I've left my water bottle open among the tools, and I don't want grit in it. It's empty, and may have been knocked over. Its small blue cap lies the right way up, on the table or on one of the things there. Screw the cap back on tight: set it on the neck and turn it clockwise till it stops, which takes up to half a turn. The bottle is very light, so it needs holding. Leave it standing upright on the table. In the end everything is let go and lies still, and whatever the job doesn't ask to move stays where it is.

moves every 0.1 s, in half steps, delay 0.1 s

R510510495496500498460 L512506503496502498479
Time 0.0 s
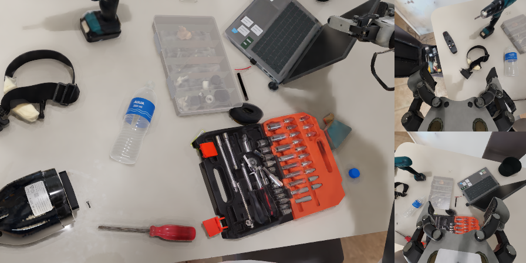C560 R622611375470561573592498539121e665623272 L454636328511557581599499487121e447646214

R523518492492500495460 L526512504494504496479
R541534483487500493460e536472471 L546518508489506493487e467470505
R554542478485500491462e545462461 L557524511485508491500e455458512
R560538481487502489474 L549524510484510497500
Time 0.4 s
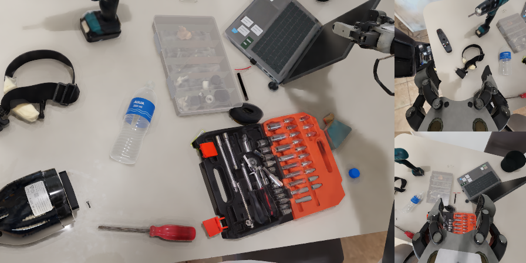C560 R628617371472568568591498540065e669621269 L462639330517562576598493483101e444643217

R556536478487502489487 L553522510484508495500
R556542474483502489500 L561520513482508495500e473466538
R560544473483500491500e533458462 L567520513482510495500e469458542
R542530481488500495500e531456466 L542514507488508497500
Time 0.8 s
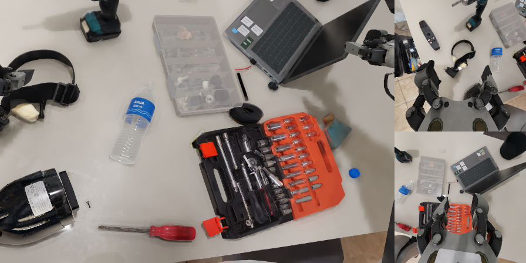C560 R637624367475576560591497542052e674616264 L474644332524570567597486479101e439637223

R554528478489504491500 L546514508488508497500
R554530472487500491500 L555516510482508499500e490470553
R561540469483500491500 L569516513480510498500e491464563
R542530479489502493500 L541510511488508501500
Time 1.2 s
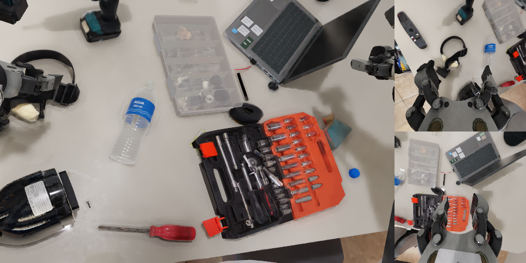C560 R648630362481583553591495542052e679610258 L485647333529577557595482475101e437633232

R540532477488500495500e516470475 L545510512488508501500
R549538470487498493500e518466469 L557516513482508501500e509478561
R567538465485502491500 L569516513480510500500e512470571
R542524477490502495500 L543510509488506503500
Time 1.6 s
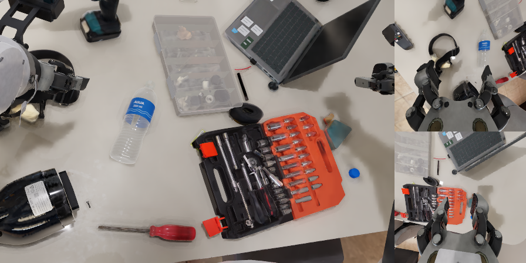C560 R656637357484588546590494543052e681606254 L496650335532583546594479472101e439629243

R540532475488502495500 L545510510488506505500
R547540468486500495500 L555516512483506507500e525476564
R555546462485500493500 L569518513482508505500e531466571
R540532473490500495500 L543512509488506505500
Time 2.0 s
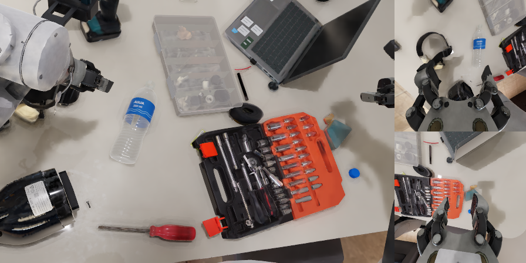C560 R665644351487592538590494544052e683603250 L507653337531588535593479471101e444625255

R538532475490500495500 L543514509487504507500
R545540467486500495500 L553520512483504509500
R551548462484500495500 L567524511481506511500e543456566
R536534473490500495500 L543514509487504507500
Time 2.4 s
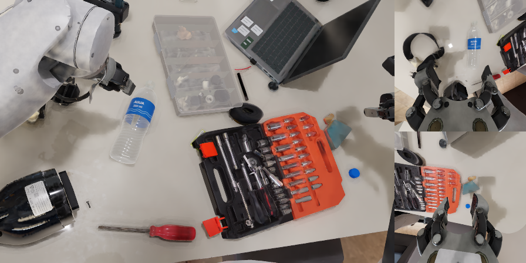C560 R673651345490595530589495545052e684601247 L517658339527593523593480470101e451621265

R536534475490500495500 L539518511489502509500
R543542467488500495500 L547530512487500513500
R549550462486500495500 L559534509485504515500
R534534473490500497500 L538522507489502509500
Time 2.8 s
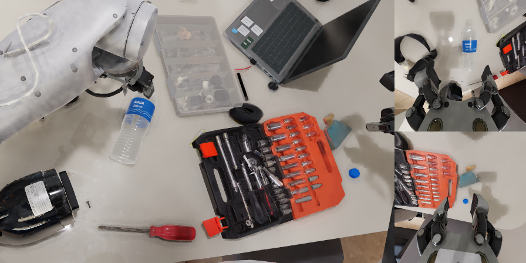C560 R681659339493597524589495546052e684600245 L527663340520597514594485470101e460615275

R532536474490502497500 L531528509491500509500
R539544469488500495500 L535542509489498513500e554474532
R545554461484500495500 L546550506487500515500e569470536
R532538474490500497500 L525532508493500511500
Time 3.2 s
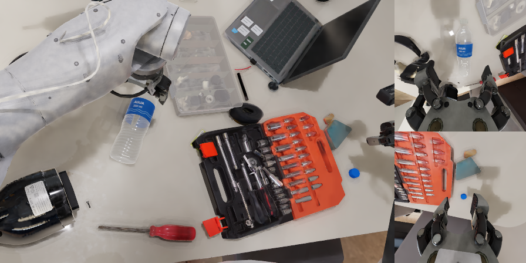C560 R688667334495599516588497547052e684600245 L535670342513599507595490471101e471612281

R528542476490500497500 L518532505495498512500
R530552472488500495500 L516542505493498511500
R535560469486500495500 L520548502491498511500e557486517
R522542478490498497500 L512534503495498510500e537478513
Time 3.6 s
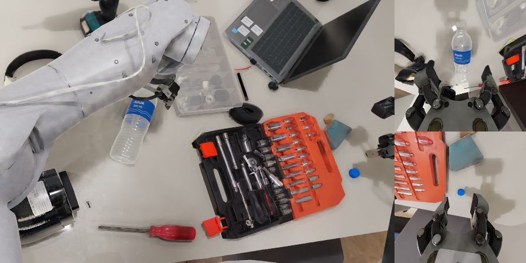C560 R694676329498600509588498547052e684601245 L539679342506600502596494473101e480610284

R516538481492500497500 L502520506499498508500
R513540485494500498500 L500514504500498506500
R513540483492500499500 L502514500
R511532487492500499500 L502512500e512482505
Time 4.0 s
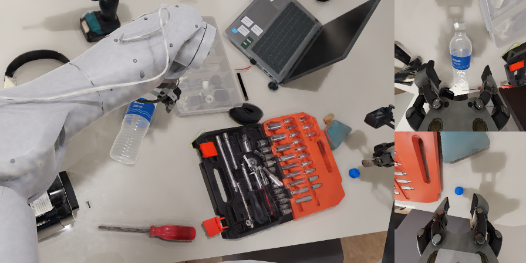C560 R697683326499600504588499548052e684603246 L540682343502600501596499474101e485607285

R511526489494500498500 L500512500498498502500e511478507
R507520491 L494506504
R505518492 L498502504
R504516494496500500500
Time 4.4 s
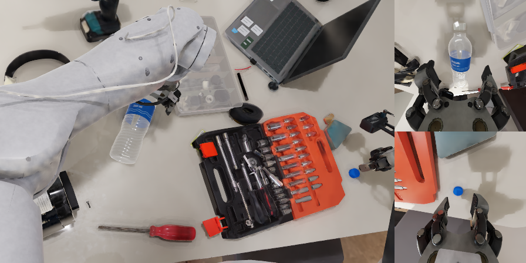C560 R698687324500600502588499548052e683605247 L540684343501600500597499475101e487605286

R504514494
R502512496 Le504478504
R502512496498498498500 Le504474504
R504514494 L494498504
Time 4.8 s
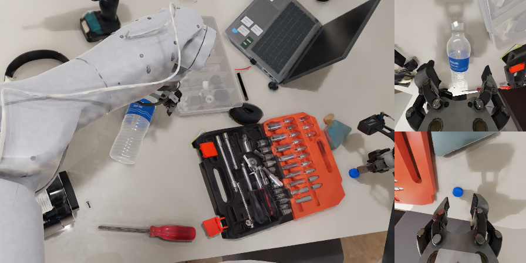C560 R699690323501600500588499548052e683606248 L540683343501600500597499474101e487604286

R500510496
R502504496
hold
hold
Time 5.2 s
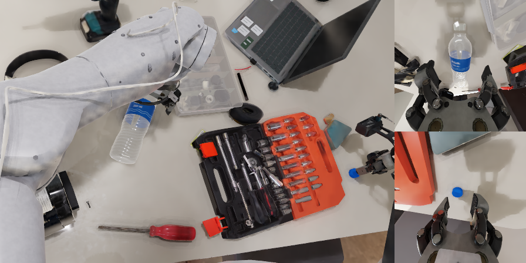C560 R699691323501600500588499548052e683607248 L540683343501600500597499475101e487603287

hold
hold
hold
hold
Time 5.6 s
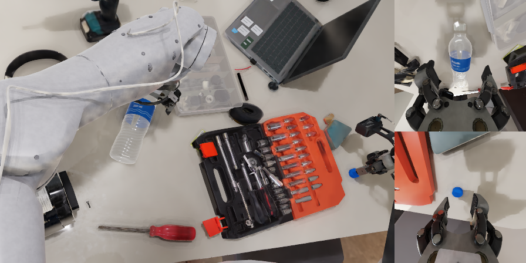C560 R699691323501600500587499548052e683607248 L540683343501600500597499474101e487602287

R496506498 L500508500
R494512498 L500516500
R490520495498500500493 L500530500500500502476
R488522495498500500493 L498536500500502502476
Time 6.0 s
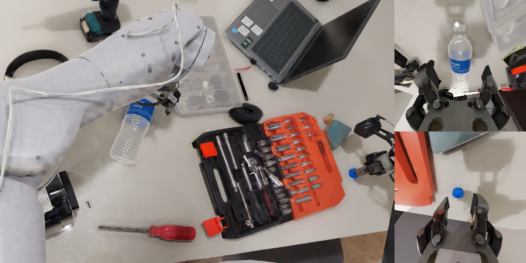C560 R699693322501600499588499548050e683607248 L540686343501600501597500475092e488604286

R488520497 L498530498498502500485
R492514497 L498526500
R496512500 L500524502e510500501
R496512500 L500522500e508496501
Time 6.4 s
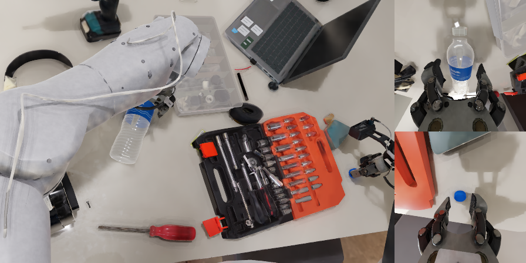C560 R697696322501600499588499548046e683608248 L540692343502600500597498474077e490606286

R496510500 L496514502
R498508500 L498512502
R498506500 L500510500
R498506500 L498512498
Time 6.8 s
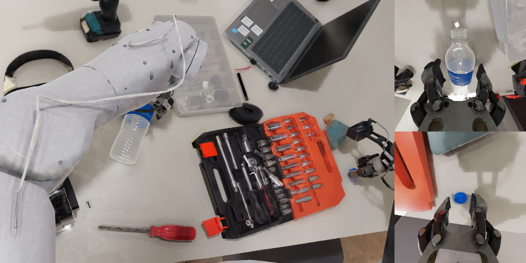C560 R697697322501600499588500548046e682608248 L540694343501600500596499474077e491606286

R498508502 L498512500
R498508502 L498512500
R498504502500500500460 L500508500500500500460
R498502500500500500460 L500504500500500500460
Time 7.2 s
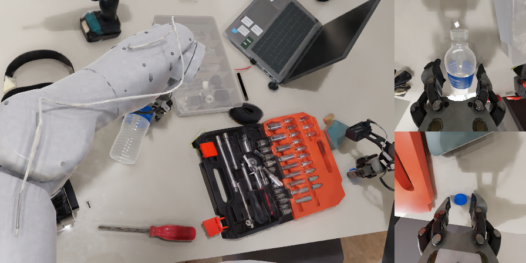C560 R697698322501600499588500548034e682609249 L540696343501600500597499474065e491607286

R498502500500500500466 L498502500500500500460
R498502500500500500473 L498502500500500500460
R498500500500500500473 L498502500500500500460
R498500500500500500473 L500502500500500500460
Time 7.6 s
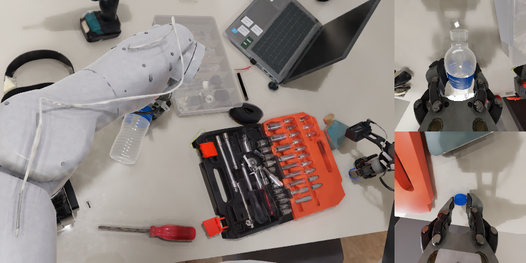C560 R697698322501600499588499548028e682609249 L540696343501600500597499474060e491607286

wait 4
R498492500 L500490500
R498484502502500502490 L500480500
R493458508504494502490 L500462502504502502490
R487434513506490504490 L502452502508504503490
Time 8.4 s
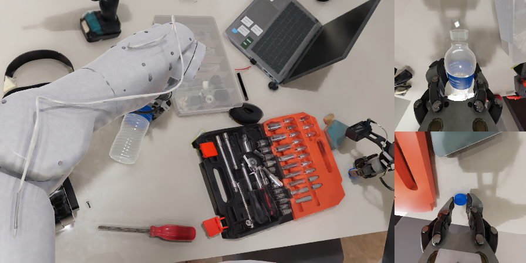C560 R696695321500600499587500550028e683607248 L539693343500600501596500474060e490605286

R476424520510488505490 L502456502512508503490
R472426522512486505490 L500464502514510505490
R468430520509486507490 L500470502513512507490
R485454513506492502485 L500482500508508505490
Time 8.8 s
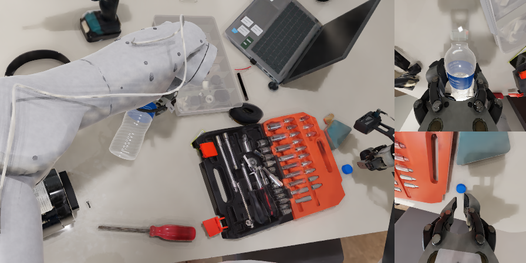C560 R689682325495600505581502558000e684602245 L540686343497599510594506467060e485600287

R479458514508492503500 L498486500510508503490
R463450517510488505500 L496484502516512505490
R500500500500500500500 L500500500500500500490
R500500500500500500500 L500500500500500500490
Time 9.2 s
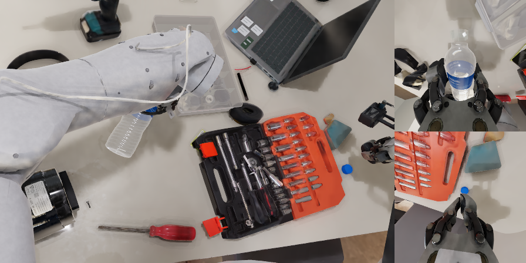C560 R686676327493599508579501561000e684599244 L539684343496599515593509464060e483598287

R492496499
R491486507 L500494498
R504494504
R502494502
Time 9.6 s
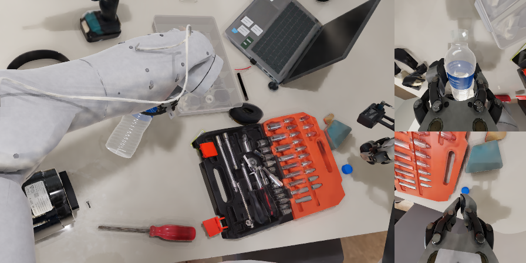C560 R684677326492599507578502562000e684599244 L539684344496599516592510463060e483598287

R502496502
R502496502
R502496502
R502496502
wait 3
